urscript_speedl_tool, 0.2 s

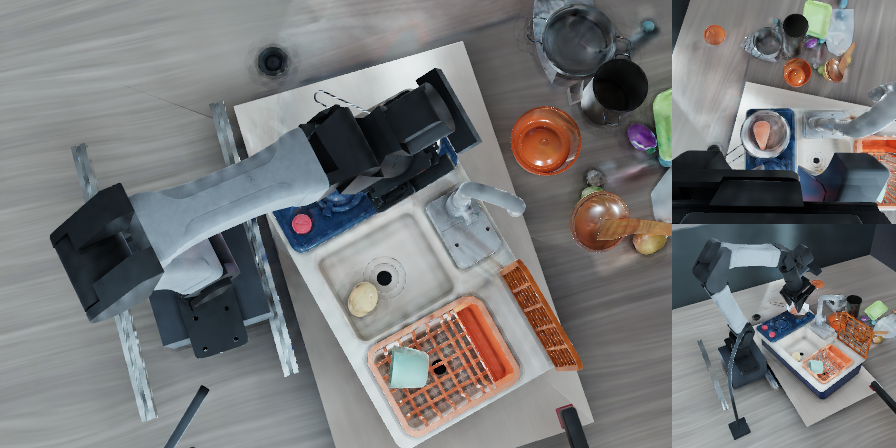R 50 1329 249, 35 92 19, 47 0 -88, 51. Camera 1525, 0 99 14, 100 0 0

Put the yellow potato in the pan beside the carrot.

speedl(in_tool([-0.163, 0.152, -0.055, 0.13, -0.64, -0.49]), a=5)
rq_move(87)
